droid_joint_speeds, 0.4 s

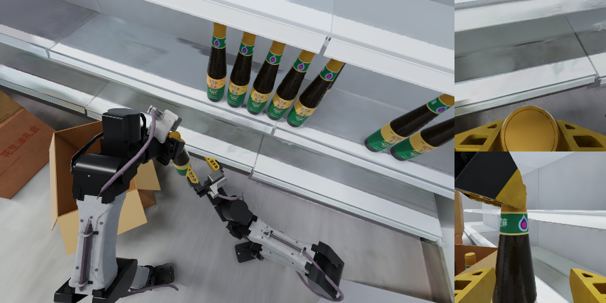R joints 44 62 30 50 20 -8, 294 -27 364, 88 37 30, 38 -92 1, 55. L joints -20 99 132 -73 22 15, 365 32 427, 54 -59 -60, -72 -69 3, 33. Camera 65 -6 905, 43 -20 -88, -23 -97 11

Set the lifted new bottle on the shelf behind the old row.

[-0.01, -0.01, 0.00, -0.02, -0.01, 0.00, 0.41, -0.08, 0.04, 0.01, -0.05, -0.02, 0.03, 1.00]
